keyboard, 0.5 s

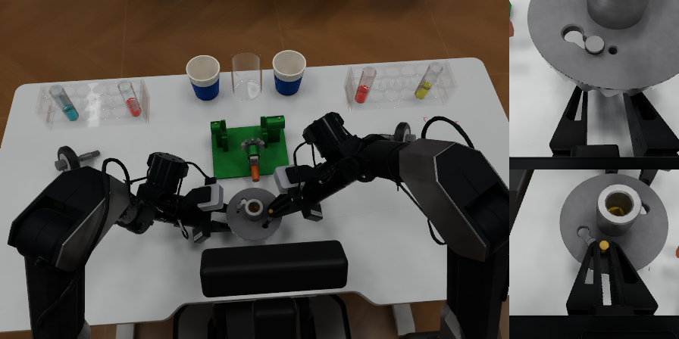R 30 737 305, -75 62 -23, -29 1 96, 8. L -51 794 306, 86 50 1, 1 0 -100, 28. Camera 819, -1 88 47, 100 1 0

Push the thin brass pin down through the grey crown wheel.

R> r1 z15 L> x28
